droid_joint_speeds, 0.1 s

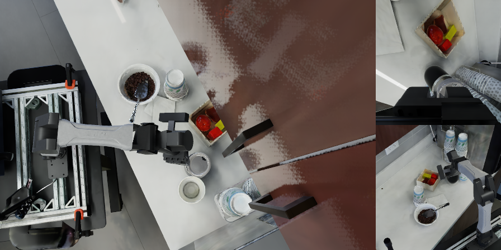R joints -8 109 92 -45 2 -86, 459 -115 136, 47 -9 -88, 86 -20 48, 6. Camera 444 -199 1246, 3 19 -98, 99 -12 1

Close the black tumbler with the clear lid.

[0.00, 0.01, 0.01, -0.03, 0.01, 0.02, 1.00]
